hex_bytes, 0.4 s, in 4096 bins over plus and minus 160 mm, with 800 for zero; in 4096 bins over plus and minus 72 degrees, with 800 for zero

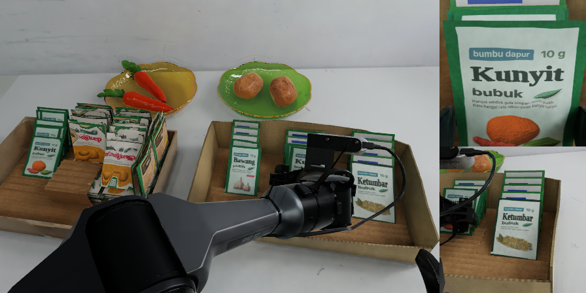R 301 390 174, -7 27 96, 100 8 6, 100. L 160 494 387, 14 70 70, 98 0 -19, 75. Camera 530, -2 72 70, 100 2 0

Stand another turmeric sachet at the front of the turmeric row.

8008008008008008000007FB7F980880080080049B
